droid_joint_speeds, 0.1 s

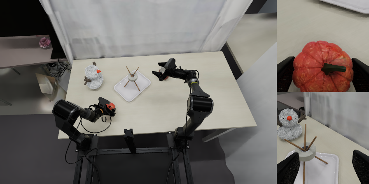R joints -12 95 -60 -93 -59 62, 410 -178 260, 56 78 -29, 81 -59 -2, 75. L joints -30 98 -11 0 -31 0, 241 165 36, 57 -31 -76, -48 -88 0, 80. Camera -187 -41 1041, 48 -1 -88, -4 -100 -1

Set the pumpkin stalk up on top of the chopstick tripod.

[0.00, 0.00, 0.00, 0.00, 0.00, 0.00, 0.23, 0.00, -0.40, -0.09, -0.03, 0.50, 0.03, 0.61]
